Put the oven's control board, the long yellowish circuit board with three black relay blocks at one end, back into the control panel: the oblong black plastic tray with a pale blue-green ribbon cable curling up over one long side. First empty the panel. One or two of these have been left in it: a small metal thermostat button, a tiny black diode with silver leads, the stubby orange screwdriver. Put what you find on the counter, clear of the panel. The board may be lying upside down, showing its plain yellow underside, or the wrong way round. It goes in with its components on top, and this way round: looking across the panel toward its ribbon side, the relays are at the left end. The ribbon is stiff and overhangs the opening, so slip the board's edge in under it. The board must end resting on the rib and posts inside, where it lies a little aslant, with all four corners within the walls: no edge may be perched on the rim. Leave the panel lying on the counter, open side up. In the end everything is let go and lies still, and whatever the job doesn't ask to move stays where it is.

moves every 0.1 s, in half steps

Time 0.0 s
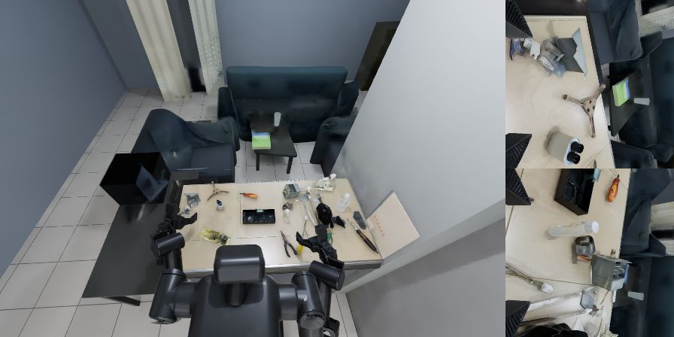C551 R568773370479559578597499526103e557762249 L403774401523559578596500472104e412768284

L517500508498510502460
L534502516494518505460
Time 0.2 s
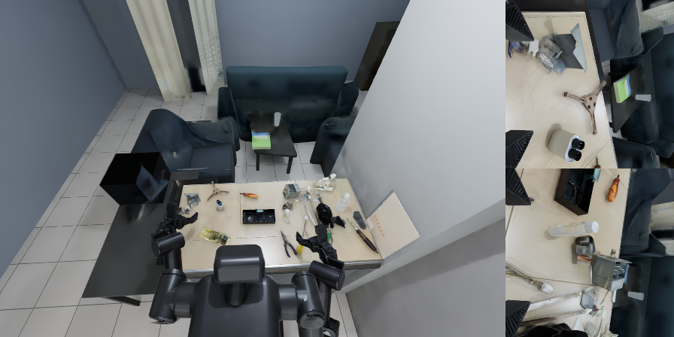C551 R568773370479559578597499526103e557762249 L405775402525560576595500468090e410767285

L553500524493526509460
L565498527493532513460
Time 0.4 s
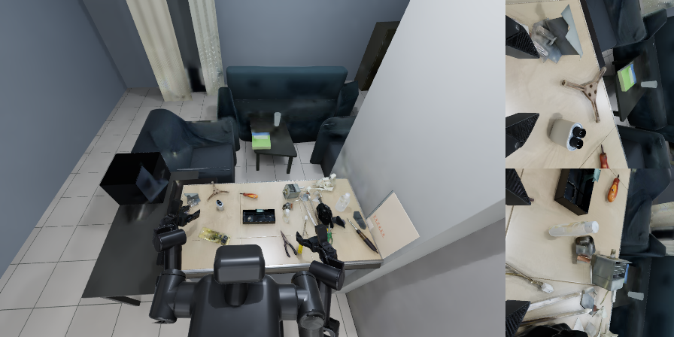C551 R568773370479559578597499526103e557762249 L412775404531563571591502459061e406766289

L544498519495522509460
L544498515495522511468
